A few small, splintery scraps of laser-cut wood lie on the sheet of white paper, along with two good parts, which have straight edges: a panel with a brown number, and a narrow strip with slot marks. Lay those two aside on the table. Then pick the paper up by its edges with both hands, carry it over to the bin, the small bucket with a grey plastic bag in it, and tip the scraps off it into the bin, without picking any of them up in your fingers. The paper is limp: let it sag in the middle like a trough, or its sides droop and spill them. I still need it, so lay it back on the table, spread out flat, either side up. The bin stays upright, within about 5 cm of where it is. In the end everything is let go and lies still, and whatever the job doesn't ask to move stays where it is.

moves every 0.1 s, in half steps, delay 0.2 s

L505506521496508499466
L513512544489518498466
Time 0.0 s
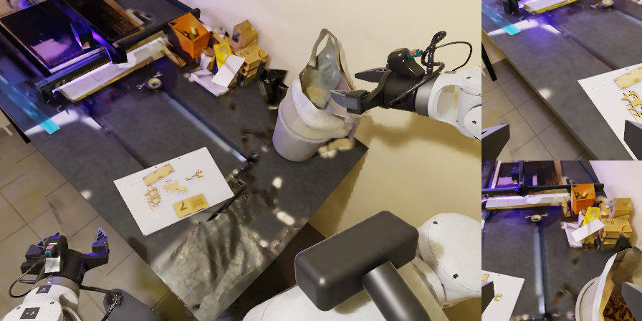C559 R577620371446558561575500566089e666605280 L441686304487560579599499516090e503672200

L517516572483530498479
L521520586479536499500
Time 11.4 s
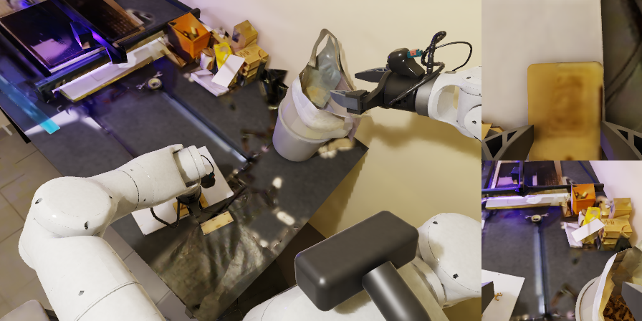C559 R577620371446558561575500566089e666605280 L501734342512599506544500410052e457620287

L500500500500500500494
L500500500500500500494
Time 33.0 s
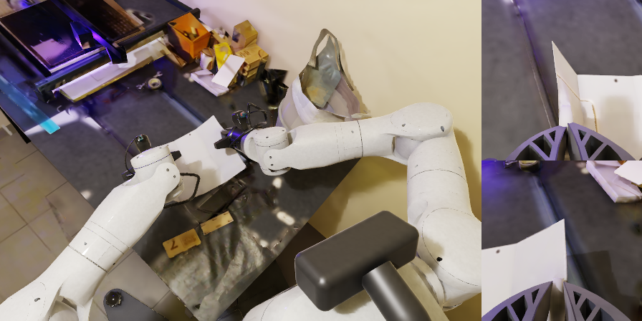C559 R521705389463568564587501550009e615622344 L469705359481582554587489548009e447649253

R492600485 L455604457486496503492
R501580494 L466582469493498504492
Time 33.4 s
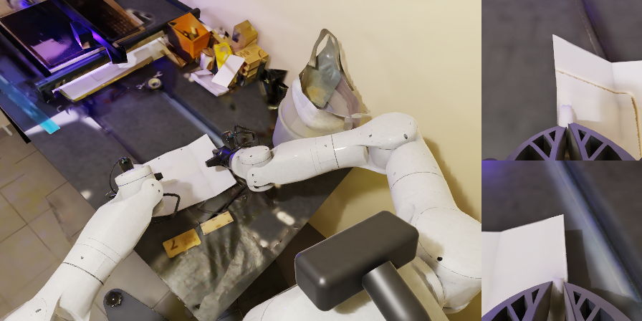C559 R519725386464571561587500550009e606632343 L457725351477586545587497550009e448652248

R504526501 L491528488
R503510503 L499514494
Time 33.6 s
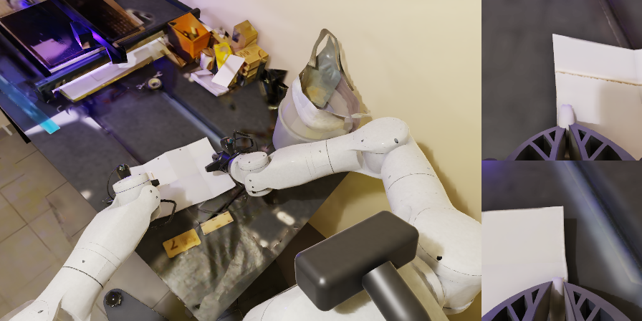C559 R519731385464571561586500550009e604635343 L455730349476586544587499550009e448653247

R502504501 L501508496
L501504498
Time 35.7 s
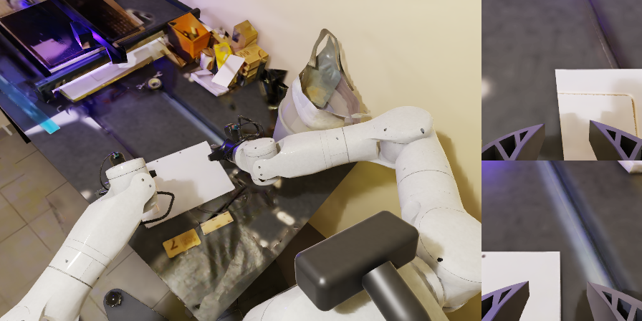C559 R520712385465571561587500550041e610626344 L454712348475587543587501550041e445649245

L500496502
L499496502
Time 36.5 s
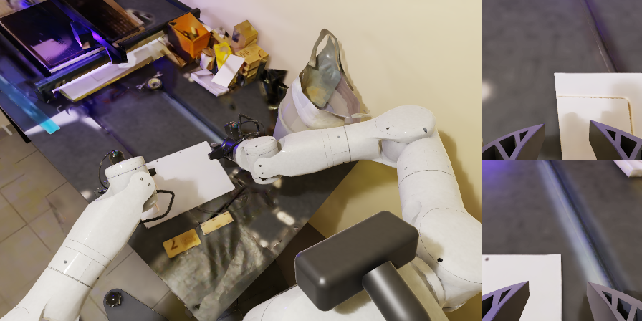C559 R520711385465571561587500550041e611625344 L454711348475587543587500550041e445649245

hold
hold
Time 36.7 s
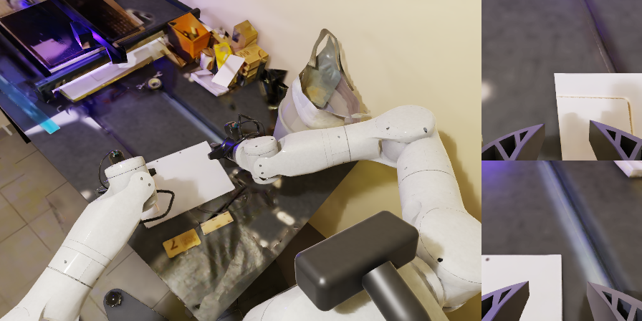C559 R519711385465571561587500550041e611625344 L454711348475587543587500550041e445649245

hold
hold
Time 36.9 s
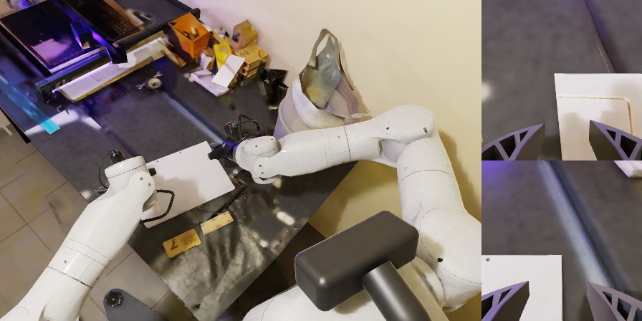C559 R519711385465571561587500550041e611625344 L454711348475587543587500550041e445649245

hold
hold
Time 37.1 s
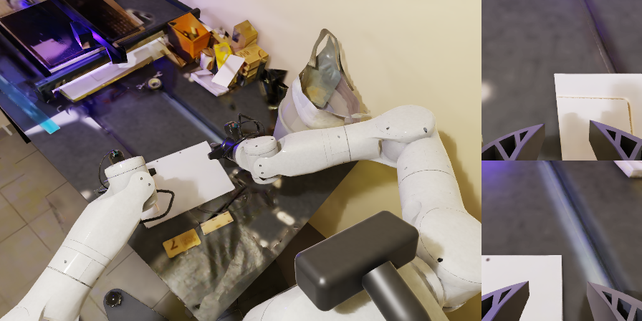C559 R519711385465571561587500550041e611625344 L454711348475587543587500550041e445649245

done
